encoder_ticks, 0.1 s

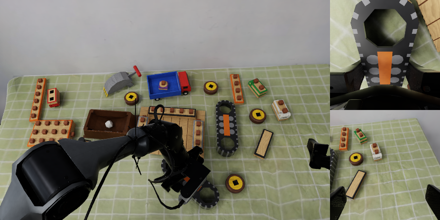R joints -32 43 -28 33 34 -40, 234 -352 204, 77 -9 -64, -11 -99 0, 100. L joints -45 116 -73 -27 49 103, 212 -35 23, -21 -27 -94, 74 -67 3, 63. Camera 13 -3 711, 54 5 -84, 1 -100 -5
1687,2536,1735,2425,2440,1598,100,1541,3371,1221,1739,2606,3224,63

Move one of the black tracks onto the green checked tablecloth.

1687,2536,1735,2425,2440,1598,100,1540,3375,1224,1736,2607,3225,78
